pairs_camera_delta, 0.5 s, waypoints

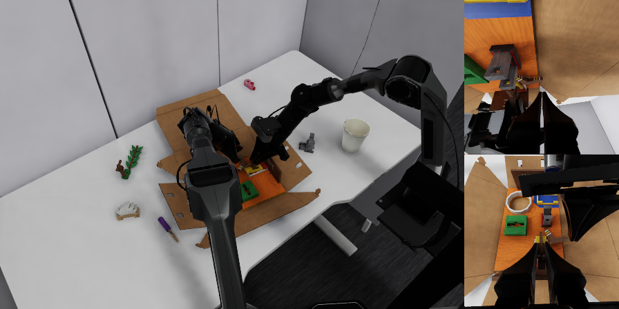R 68 12 1059, -57 72 40, -45 -68 58, 12. L 16 -18 1081, 49 27 83, -42 -76 50, 0. Camera 879, 0 -64 -76

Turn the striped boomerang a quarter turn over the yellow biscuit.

R: position x=+7 y=+0 z=+7 rotation rx=+1.6 ry=+2.0 rz=-0.9 grip=-12
